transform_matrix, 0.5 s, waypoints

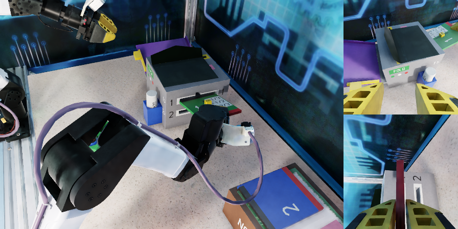R 534 -50 140, 76 63 -19, -2 -26 -97, 8. L 330 266 261, 84 -34 -42, -37 -93 0, 33. Camera 160 -514 658, 32 67 -67, 91 -41 3
right matrix: 0.655 -0.022 0.755 0.534 -0.733 -0.261 0.628 -0.050 0.183 -0.965 -0.187 0.140; gripper: 0.008
left matrix: 0.390 -0.368 0.844 0.330 -0.150 -0.930 -0.336 0.266 0.909 0.004 -0.418 0.261; gripper: 0.033

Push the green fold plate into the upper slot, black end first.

right matrix: 0.651 -0.015 0.759 0.540 -0.735 -0.263 0.625 -0.042 0.190 -0.965 -0.182 0.140; gripper: 0.000
left matrix: 0.392 -0.366 0.844 0.331 -0.156 -0.931 -0.331 0.266 0.906 -0.002 -0.422 0.262; gripper: 0.034
